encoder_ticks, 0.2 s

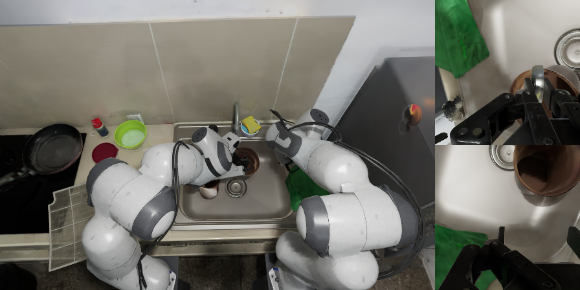R joints -32 -8 31 -148 28 143 46, 463 -256 166, 11 22 -97, 93 33 18, 76. L joints -24 11 -15 -135 -58 155 17, 413 -103 129, -1 -50 -86, 8 86 -50, 16. Camera -83 14 1208, 50 -1 -87, -3 -100 -1
1686,1958,2401,369,2363,3679,2567,76,1777,2171,1873,507,1388,3813,2237,16

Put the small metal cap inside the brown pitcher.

1655,1983,2413,363,2230,3775,2549,76,1683,2226,1956,576,1713,3842,1941,0
